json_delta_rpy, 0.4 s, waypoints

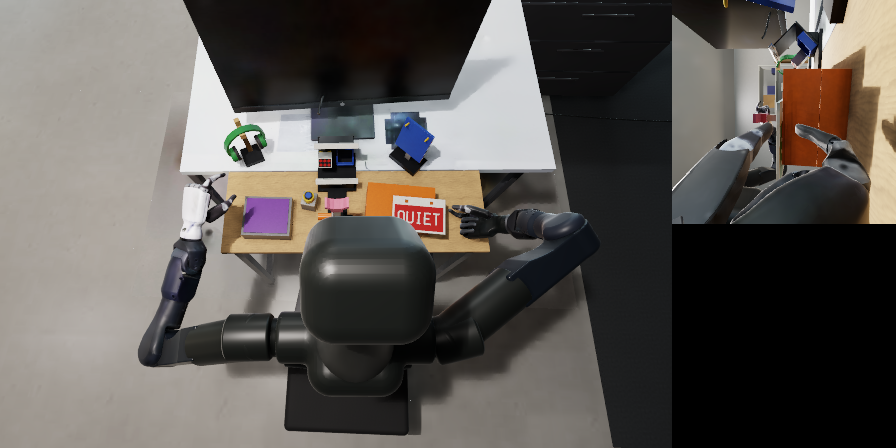R 383 -323 78, 35 93 9, 2 9 -100, 22, tips 16 96 170, 16 135 185, 0 92 117, -19 97 119, -36 103 117. L 388 323 245, 67 -69 -28, 58 25 77, 56, tips -5 84 166, -4 156 177, 10 97 113, 24 100 112, 41 104 109. Camera -16 19 1138, 31 1 -95, 0 -100 -1

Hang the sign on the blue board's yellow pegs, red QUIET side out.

{"right": {"position": {"x": 12.7, "y": 35.5, "z": 7.7}, "rotation": {"roll": 0.3, "pitch": -0.2, "yaw": -0.1}, "grip": 0.29, "thumb": {"thumb_x": 0.0, "thumb_y": 0.4, "thumb_z": -0.2}, "index": {"index_x": 0.0, "index_y": -0.5, "index_z": -0.2}}, "left": {"rotation": {"roll": -0.1, "pitch": -0.1, "yaw": 0.0}, "grip": 0.63, "thumb": {"thumb_x": 0.1, "thumb_y": 0.5, "thumb_z": -0.1}, "index": {"index_x": 0.1, "index_y": -0.7, "index_z": 0.0}, "little": {"little_x": 0.0, "little_y": 0.0, "little_z": -0.1}}}
